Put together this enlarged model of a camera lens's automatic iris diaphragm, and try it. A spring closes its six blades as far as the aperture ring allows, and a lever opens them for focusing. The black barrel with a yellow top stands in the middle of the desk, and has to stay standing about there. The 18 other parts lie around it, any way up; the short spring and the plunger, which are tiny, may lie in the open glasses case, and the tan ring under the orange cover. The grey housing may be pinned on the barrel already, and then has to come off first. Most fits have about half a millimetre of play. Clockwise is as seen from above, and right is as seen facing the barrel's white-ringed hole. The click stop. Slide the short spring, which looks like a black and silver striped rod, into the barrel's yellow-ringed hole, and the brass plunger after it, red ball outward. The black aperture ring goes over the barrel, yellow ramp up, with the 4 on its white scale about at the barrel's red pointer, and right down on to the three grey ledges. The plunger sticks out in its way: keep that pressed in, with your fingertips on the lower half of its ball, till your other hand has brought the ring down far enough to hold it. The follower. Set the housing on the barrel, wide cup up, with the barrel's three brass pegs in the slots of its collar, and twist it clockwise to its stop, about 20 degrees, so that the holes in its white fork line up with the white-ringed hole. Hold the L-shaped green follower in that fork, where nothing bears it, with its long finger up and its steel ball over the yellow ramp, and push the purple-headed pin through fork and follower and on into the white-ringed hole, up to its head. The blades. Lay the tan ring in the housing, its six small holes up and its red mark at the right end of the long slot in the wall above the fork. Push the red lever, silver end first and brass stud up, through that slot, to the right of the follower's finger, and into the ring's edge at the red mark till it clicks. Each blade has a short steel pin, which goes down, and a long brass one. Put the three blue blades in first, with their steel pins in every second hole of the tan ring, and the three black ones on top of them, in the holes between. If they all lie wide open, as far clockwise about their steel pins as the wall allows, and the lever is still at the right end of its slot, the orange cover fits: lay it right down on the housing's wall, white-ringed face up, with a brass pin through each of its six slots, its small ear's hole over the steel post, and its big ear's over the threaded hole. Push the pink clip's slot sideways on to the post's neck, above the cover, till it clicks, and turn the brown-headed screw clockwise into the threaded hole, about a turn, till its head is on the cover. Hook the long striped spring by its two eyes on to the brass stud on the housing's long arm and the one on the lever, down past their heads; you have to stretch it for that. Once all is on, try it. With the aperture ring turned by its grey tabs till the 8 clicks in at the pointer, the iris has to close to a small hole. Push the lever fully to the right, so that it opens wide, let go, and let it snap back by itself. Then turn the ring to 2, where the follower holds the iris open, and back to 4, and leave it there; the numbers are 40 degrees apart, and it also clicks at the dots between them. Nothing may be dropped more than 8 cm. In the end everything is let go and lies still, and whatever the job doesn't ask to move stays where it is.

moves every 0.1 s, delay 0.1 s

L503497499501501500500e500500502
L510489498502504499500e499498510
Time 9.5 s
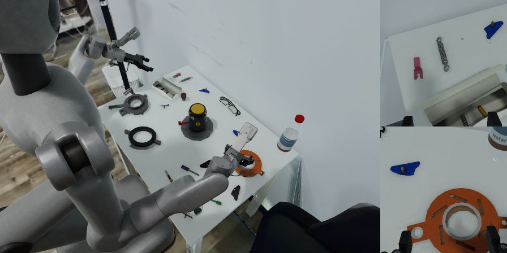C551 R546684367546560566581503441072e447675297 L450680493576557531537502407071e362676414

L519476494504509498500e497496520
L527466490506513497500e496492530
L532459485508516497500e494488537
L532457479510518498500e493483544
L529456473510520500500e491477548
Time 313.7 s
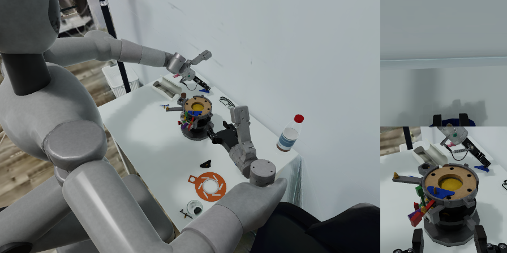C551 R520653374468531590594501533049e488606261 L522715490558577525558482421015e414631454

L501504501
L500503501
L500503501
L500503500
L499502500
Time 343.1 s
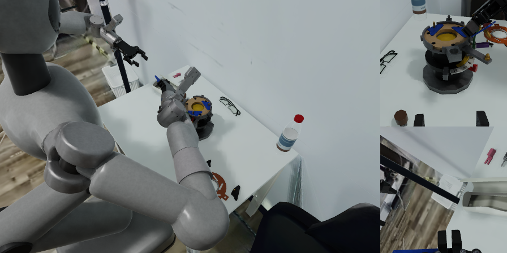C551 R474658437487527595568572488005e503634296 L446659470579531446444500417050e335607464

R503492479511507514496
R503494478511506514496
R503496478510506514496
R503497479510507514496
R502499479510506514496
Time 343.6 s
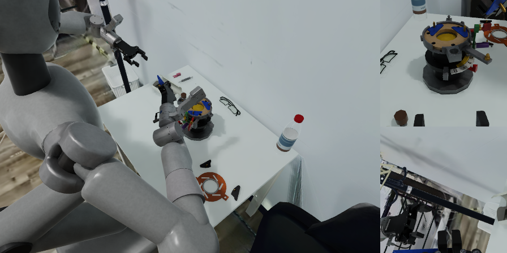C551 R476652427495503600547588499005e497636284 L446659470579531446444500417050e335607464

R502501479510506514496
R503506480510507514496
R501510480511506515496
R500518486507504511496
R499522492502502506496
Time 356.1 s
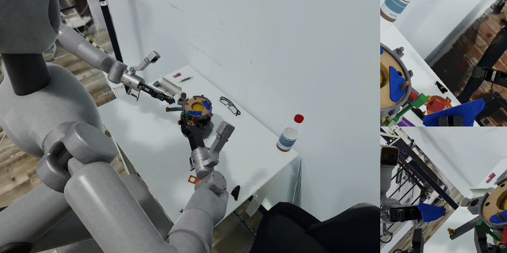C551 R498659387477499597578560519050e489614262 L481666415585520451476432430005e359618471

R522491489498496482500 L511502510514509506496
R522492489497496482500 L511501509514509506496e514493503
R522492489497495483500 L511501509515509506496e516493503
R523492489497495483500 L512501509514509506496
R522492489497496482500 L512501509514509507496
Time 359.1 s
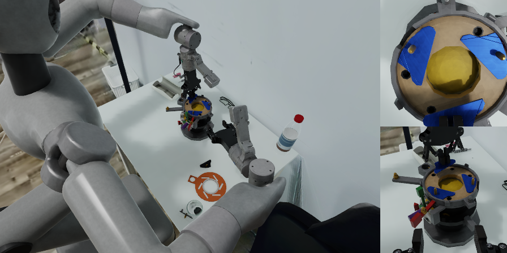C551 R520653374468531590594501533050e488608260 L501677433508599492427500432005e422586449

L499501502
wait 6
L500503500499499499496
L500506500498499498496
L500505499
L501503496497500499496
L501504496496500498496
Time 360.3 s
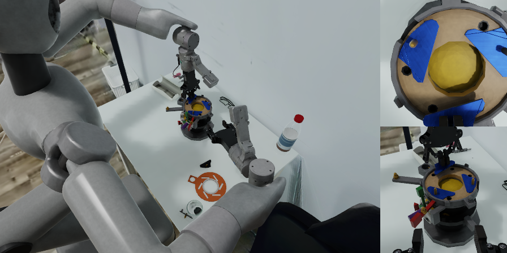C551 R520653374468531590594501533050e488608260 L501679434510599490428500431005e421587451

L501503498497500498496
L501501497
L502499497
L501499497
L501499497
L502499497
L502499497
L502499497
L502499497
L502499497
L502499497
L501499498
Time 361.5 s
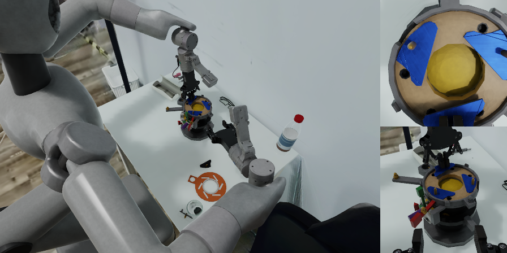C551 R520653374468531590594501533050e488608260 L501680434511599487428499431005e420588452

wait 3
L501501499
L501502498
L501502498
L501502498
hold
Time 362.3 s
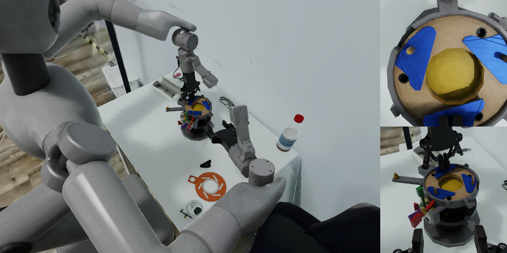C551 R520653374468531590594501533050e488608260 L501681433512599487428499431005e420589452

L500501500
hold
L500501501
L499502501
L499502501
hold
L499501500
L499502500
L500502500
L500503500500502500496
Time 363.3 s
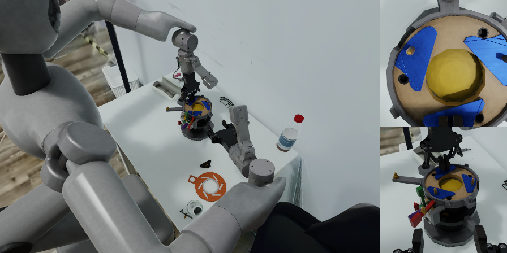C551 R520653374468531590594501533050e488608260 L501681433512599487428500431005e421589452

L500503500500504500496e499505502
L499502500500505500496e500505502
L499501499499505500496
hold
hold
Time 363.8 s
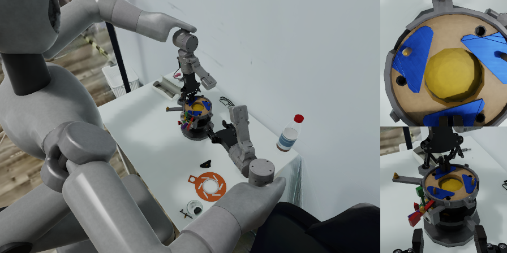C551 R520653374468531590594501533050e488608260 L501682434511598487423500436005e421591453

hold
hold
L499501499500500500514
L499501500500500500509
L499501501500500500506
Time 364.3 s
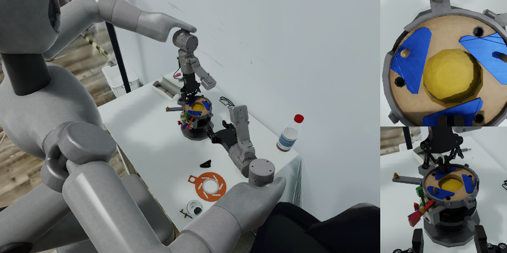C551 R520653374468531590594501533050e488608260 L501682433511598486423500436011e420591453

hold
L500500502
L500500502
L500500502
L500500502
L500500502
L499500502
L499500502
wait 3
R500516498494499500472 L500491501
R500531496489499500472 L500482501
R499533498490498501482 L501479500
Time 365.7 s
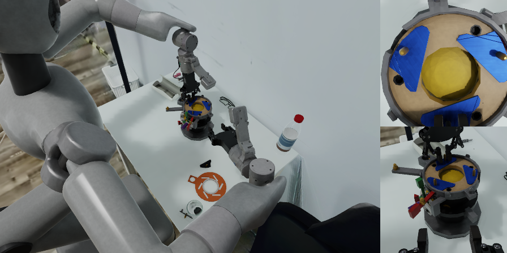C551 R520657373468537587594502534033e488609261 L501680433511598486423500436014e419590454

R498534498489498501500 L495482502497499497536
R498535498488498500500 L489484503494498493536
R498533498489499500500 L488485506493497492525
R498533498490499500500 L486488504492498491507
R498535498489498500500 L484490505491497490500
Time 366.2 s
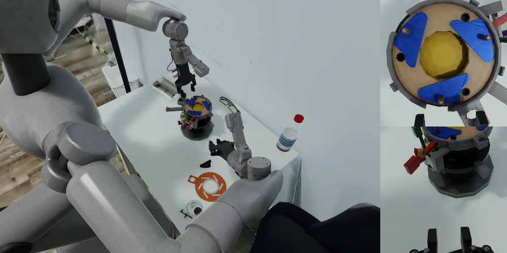C551 R520675371466554577593510535023e492613264 L496673436520596480425501434049e409587460

R498534498489498500500 L483492506491497491500
R498533499489498501500 L483493506491497491500
R498535498489498501500 L483493506491497490500
R497533499490498500500 L483493506491497490500
R497534498489499500500 L483493505491497491500e459517510
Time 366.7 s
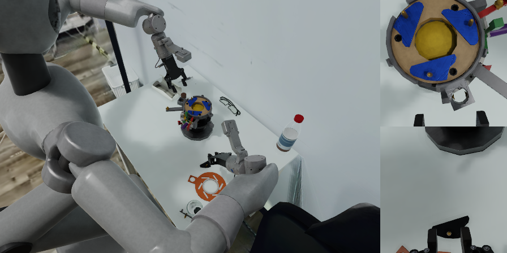C551 R520693368464569562592517535023e495618270 L487670439537587467429503430050e388591470

R498535498488499500500 L483492506491497490500
R498533499489498500500 L484493506491497490500
R497518502495498501500 L480492509490496489500
R498505503 L476490510488496487500
L474491512487495486500
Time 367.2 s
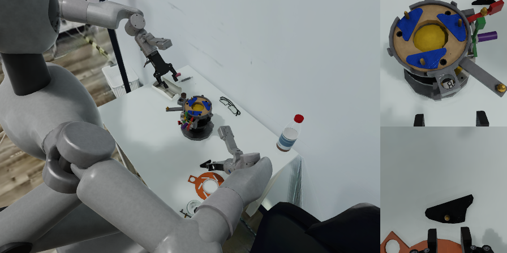C551 R519707367463578550591522534023e498623276 L478666443555571455434504425050e366599473

L473491511487495486500
R498501501 L475493510488495488500
R498501501 L479495509490496491500
L482497507492497493500
L489500504496498496500
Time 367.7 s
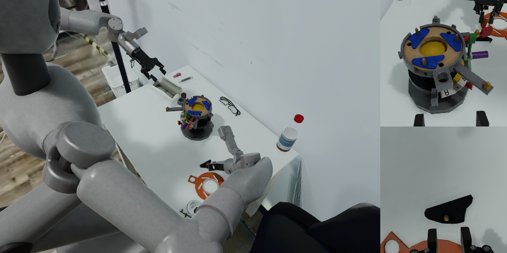C551 R519707367462578550591522534023e499623276 L466661448572547448440502420050e346604469

L491501503497499497500
L492498502496499496500
L491500504496498497500
L492500503496499497500
L493500503497499497500
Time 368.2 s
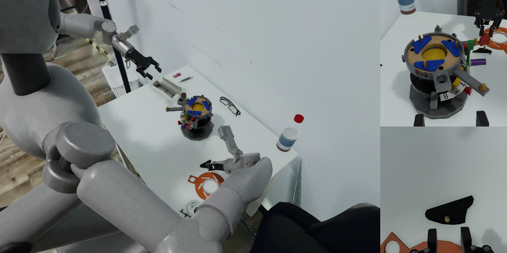C551 R519707367462578550591523534023e499623276 L462660450576538447442502418050e341606467

L493500503497499498500
Re502495501 L493500503497499498500
Re502495501 L494500503497499497500
R504498500 L496501502
R503498499 L498502501
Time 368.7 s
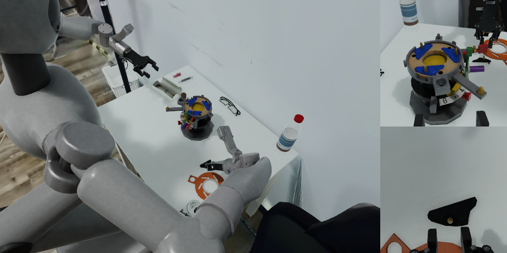C551 R518707368462578549591523534023e499622277 L460659451579531447444501417050e339606466

R502499499
R502500499
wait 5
R498507503500501499494
R495512507500501499494
R489514507
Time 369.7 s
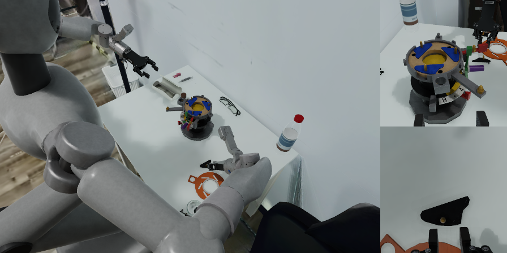C551 R519709368464579550592521533020e499622277 L459659451579531446444500417050e339606466

R491512507
R493510505
R495508504
R495507503
R495506503
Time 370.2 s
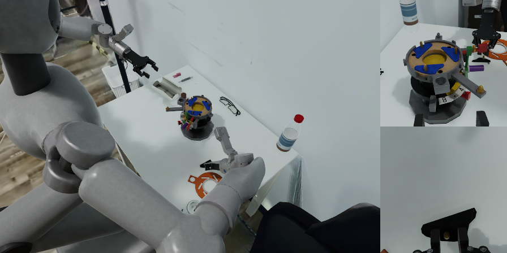C551 R516713371464578550592522533017e500625279 L459659451579531446444500417050e339606466

R495506503
R497505502
R497504501500500500494
R497504502500500500494
R496503501
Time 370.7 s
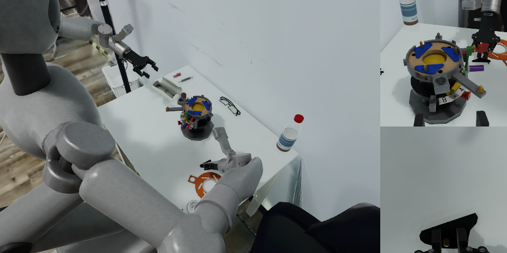C551 R516715372464579550592521533014e500626280 L459659451579531446444500417050e339606466

R497502501
R498502500
R498501500
R499501500
hold
hold
R498501500
R498501500
hold
hold
hold
R498501500
R498501500
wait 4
R500500500500500500488
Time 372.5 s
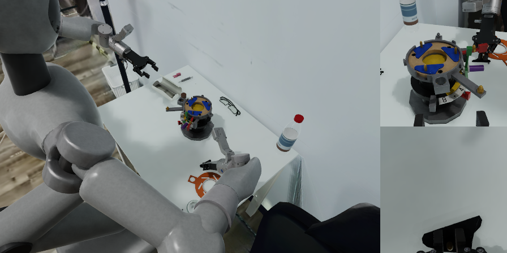C551 R515716373463578550592522533012e500626280 L459659451579531446444500417050e339606466

R500500500500500500488
R500500500500500500495
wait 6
R500490500
R500480500
R502463502
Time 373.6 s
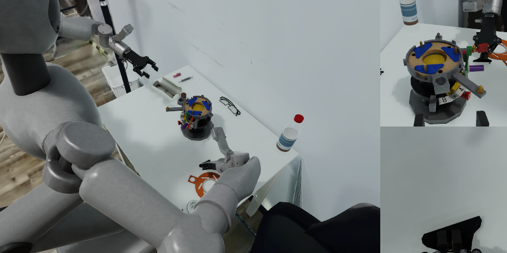C551 R514714373463579550592522533005e500625280 L459659451579531446444500417050e339606466

R503452504
R505446512502498498496
R505445519503496498496
R504446528504494497496
R503448533504493496496
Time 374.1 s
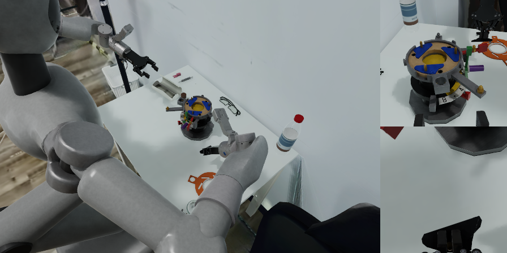C551 R514692377462578549591521537005e501619278 L459659451579531446444500417050e339606466

R500451539504492496496
R500454542504491496496
R499458546504489495496
R499460548504488494496e516482542
R497472545503489493496e513480541
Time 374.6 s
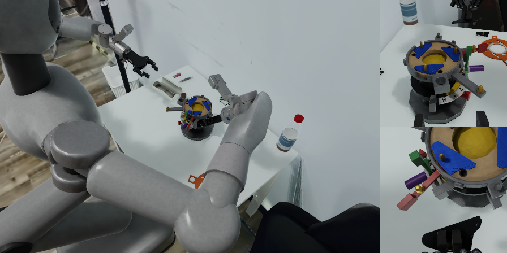C551 R513671396459578546584513552005e507617292 L459659451579531446444500417050e339606466

R498483539502490492496
R496490534502491493496
R497494522501494496496
R498504511500497498496e502491512
R500513506500498499496e501492506
